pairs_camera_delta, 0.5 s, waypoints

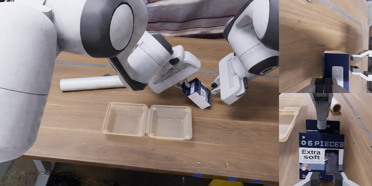R 270 -19 950, -60 48 64, 16 -71 69, 17. L 163 -25 956, 69 59 42, 70 -42 -58, 2. Camera 717, 1 -72 -70

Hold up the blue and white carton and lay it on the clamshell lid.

R: position x=+1 y=-3 z=-18 rotation rx=-1.6 ry=-0.3 rz=+0.7 grip=+2 | L: position x=+4 y=-1 z=-1 rotation rx=-0.4 ry=-0.6 rz=-0.3 grip=-2
